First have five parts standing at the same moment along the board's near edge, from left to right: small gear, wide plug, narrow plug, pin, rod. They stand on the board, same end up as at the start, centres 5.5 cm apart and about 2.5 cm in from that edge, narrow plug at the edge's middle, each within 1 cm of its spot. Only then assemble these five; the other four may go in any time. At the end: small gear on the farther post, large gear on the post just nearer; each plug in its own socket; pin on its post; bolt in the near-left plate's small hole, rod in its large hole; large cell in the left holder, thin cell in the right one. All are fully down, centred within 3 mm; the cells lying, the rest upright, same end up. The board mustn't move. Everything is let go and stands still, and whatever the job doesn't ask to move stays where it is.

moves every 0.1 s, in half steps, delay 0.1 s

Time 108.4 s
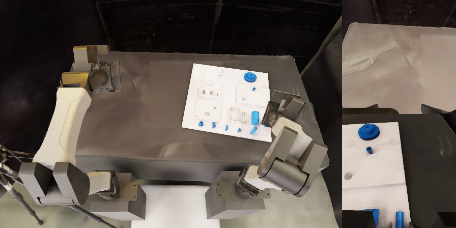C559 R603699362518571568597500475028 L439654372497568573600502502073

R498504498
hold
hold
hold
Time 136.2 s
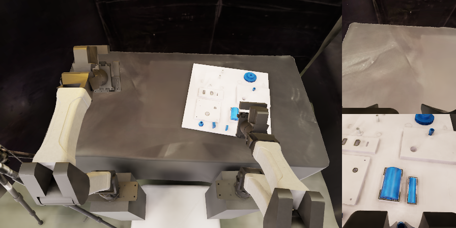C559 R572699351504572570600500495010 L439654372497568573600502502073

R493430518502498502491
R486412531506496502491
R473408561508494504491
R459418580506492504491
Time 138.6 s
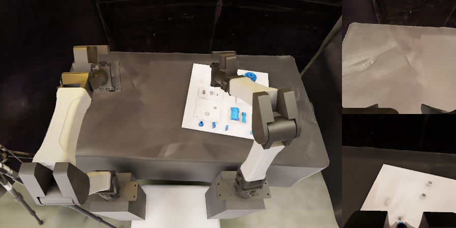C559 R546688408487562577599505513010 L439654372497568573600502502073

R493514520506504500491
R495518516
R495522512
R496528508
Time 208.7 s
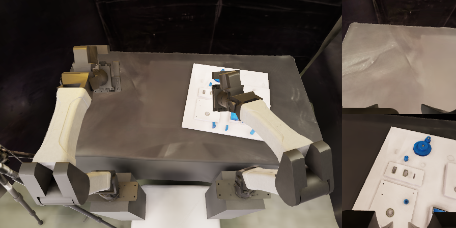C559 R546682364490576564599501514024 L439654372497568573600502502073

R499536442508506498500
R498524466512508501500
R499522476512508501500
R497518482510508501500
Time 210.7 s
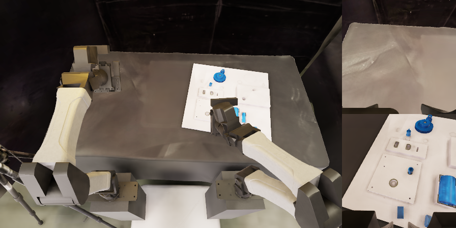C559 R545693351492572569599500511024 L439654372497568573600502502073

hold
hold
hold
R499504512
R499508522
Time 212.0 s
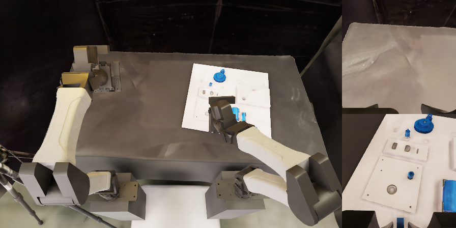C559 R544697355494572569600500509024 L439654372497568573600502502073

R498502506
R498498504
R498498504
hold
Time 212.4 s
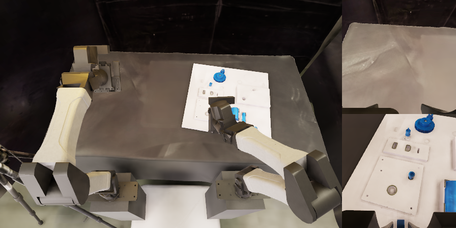C559 R544698356494571570600500509024 L439654372497568573600502502073

hold
hold
hold
hold
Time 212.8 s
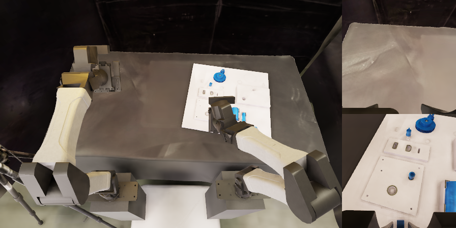C559 R544698356493572569599500510024 L439654372497568573600502502073

hold
R500498502502500500476
R500498502502500500476
R500500500502500500487
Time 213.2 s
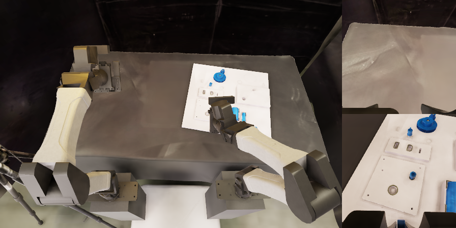C559 R544698356492572569599501511011 L439654372497568573600502502073

R502500500500500500491
R502500498500500500491
R502502498500500500491
hold
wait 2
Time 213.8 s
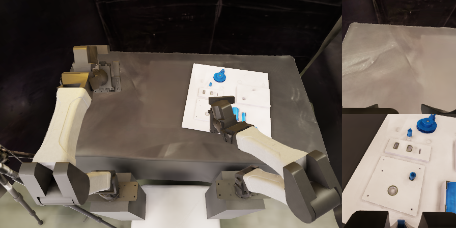C559 R544698356492571569599501511009 L439654372497568573600502502073

hold
R500490498
R498478498
R498466498
R498454498
R499440522498504502491
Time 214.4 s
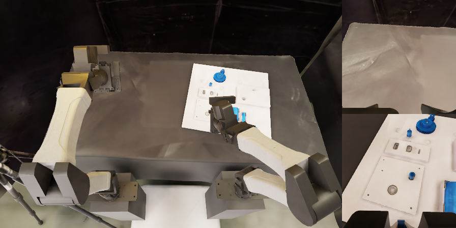C559 R544697356492571570599501511009 L439654372497568573600502502073

R500432544498510506491
R502442568496514508491
R504462576492516508491
R502480568490514507491
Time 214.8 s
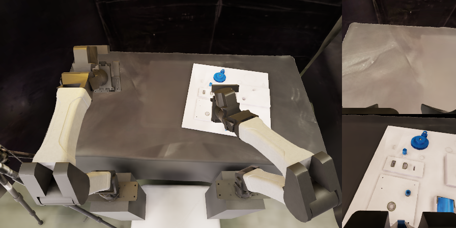C559 R545687364494570571600503506009 L439654372497568573600502502073

R498488568489512509491
R496488576491514512491
R496488576493514512491
R495494580495514514491
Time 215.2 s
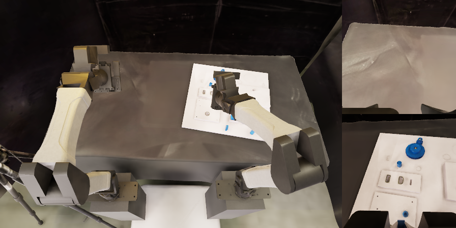C559 R546686376497573569600506499009 L439654372497568573600502502073

R495498582495516514491
R495500580495514512491
R494506578497512512491
R494508566499510510491
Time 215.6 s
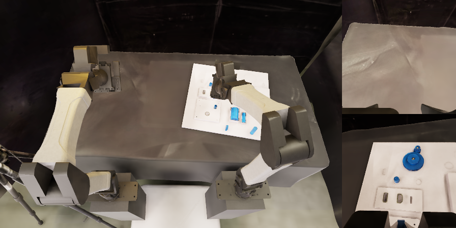C559 R546687390498575567599511491009 L439654372497568573600502502073

R495512558500510508491
R493508554502508508491
R493502550502506508491
R494496542504506506491
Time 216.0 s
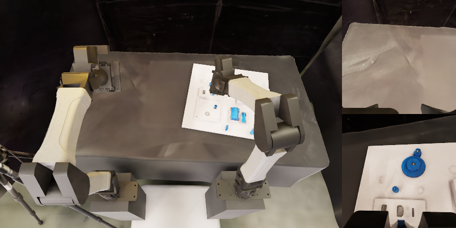C559 R546690395499576565598512488009 L439654372497568573600502502073

R494498532504504506491
R493504522504504504491
R493510520504504504491
R495516518
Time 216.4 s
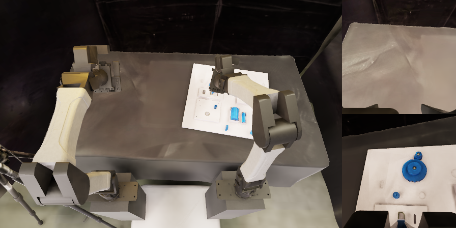C559 R546691398498576566598514487009 L439654372497568573600502502073

R495520514
R498524508
R498524504
R498520502
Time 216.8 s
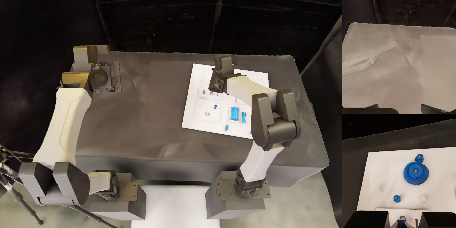C559 R546692399498574567598514487009 L439654372497568573600502502073

R498516504
R498514504
R498514504
R498514502
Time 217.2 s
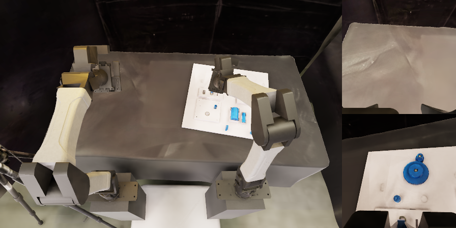C559 R546692399498574567598515487009 L439654372497568573600502502073

R498512500
R498506502
hold
hold
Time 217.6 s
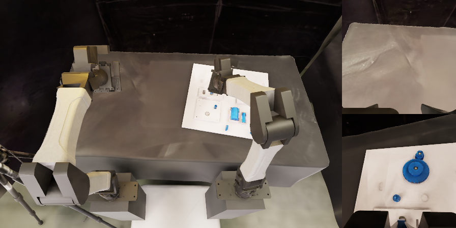C559 R546694399498575566598515485009 L439654372497568573600502502073

hold
R498496502
R498496502
R498496502
R500496502
R500496502
R500496502
R500496502
R500496502
R500496502
hold
R500496502
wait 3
R498502500500498500491
R498508500498498500491
R498510500
R500512500
R498514498496498500491
R498516498
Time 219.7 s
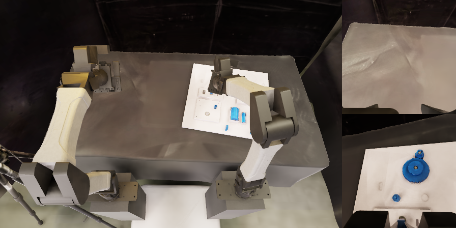C559 R546695399498575566598515485009 L439654372497568573600502502073

R498516498
R500516498496498498491
R500516498
R500516498496500498491
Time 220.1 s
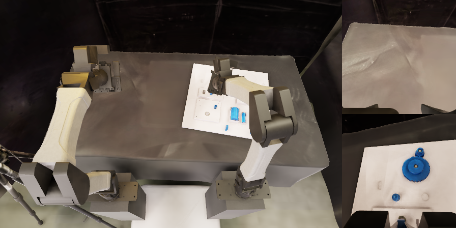C559 R546696399498576565598515485009 L439654372497568573600502502073

R500518496
R500522496494500498491
R502524494492500498491
R500500500500500500491
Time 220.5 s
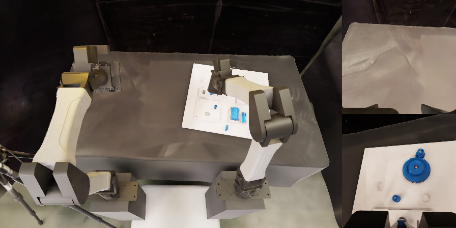C559 R545696400498576565598515485009 L439654372497568573600502502073

R500500500
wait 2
R504502498
R508504498498502500491
R512504501
R512506499498504500491
R514508499
R516510499
R516512499
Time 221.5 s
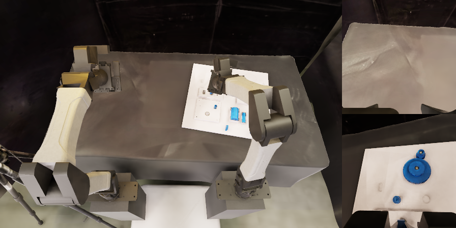C559 R545696400498576565598515485009 L439654372497568573600502502073

R516514499496504498491
R514518497498504494491
R512520497499504490491
R508520494501504482491
R506522494505504476491
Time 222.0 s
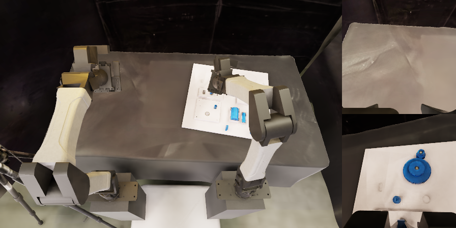C559 R545696400498576565598515485009 L439654372497568573600502502073

R506522492508504470491
R505522490510502470491
R506522492507502478491
R508522492503502486491
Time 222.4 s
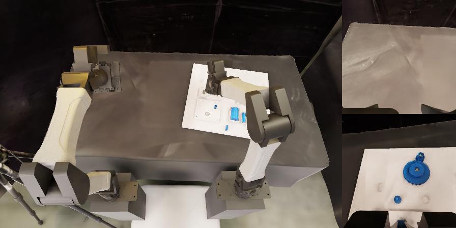C559 R545696400507572569599504485009 L439654372497568573600502502073

R510522493500502492491
R511522489498502494491
R511522487496502494491
R509524484494502494491
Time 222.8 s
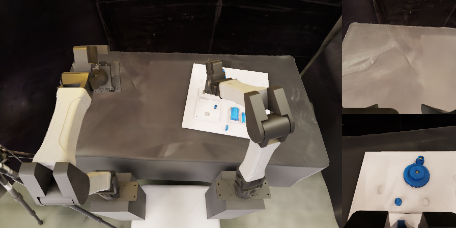C559 R545696401508570571599503485009 L439654372497568573600502502073

R509522484494502494491
R507522482492500494491
R507522482492500496491
R507522482490500497491
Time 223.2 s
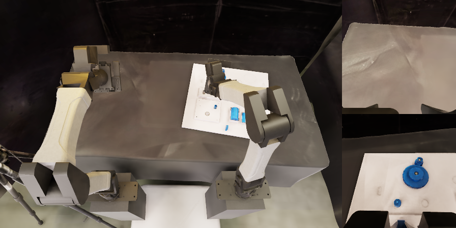C559 R545696401510568572599502485009 L439654372497568573600502502073

R507522482490500497491
R507522480488500497491
R507508480488500497491
R507494480488500497491
R505486480490500497491
R505478480490500499491
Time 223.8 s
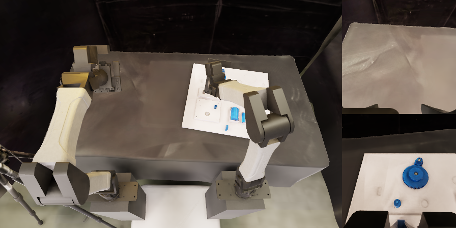C559 R545696401510568572599502485009 L439654372497568573600502502073

R503474480490498507491
R501470482487498517491
R495464486488498527491
R493458488490498533491
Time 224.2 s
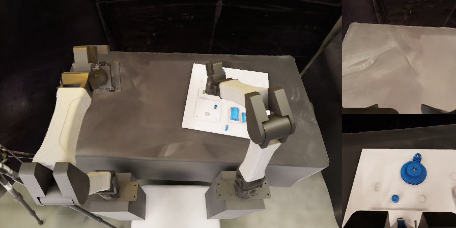C559 R546696399509572569599502485009 L439654372497568573600502502073

R487456487494498528491
R483454487499498520491
R478452491503500512491
R478452493505500510491
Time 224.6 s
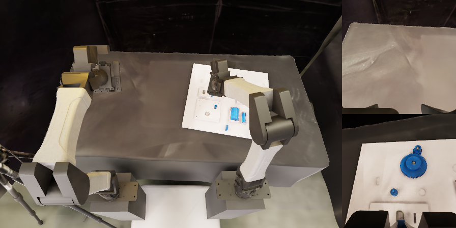C559 R546696396503577564598509484009 L439654372497568573600502502073

R480452501509500511491
R480452505509500511491
R481452509511500511491
R483450511511500511491
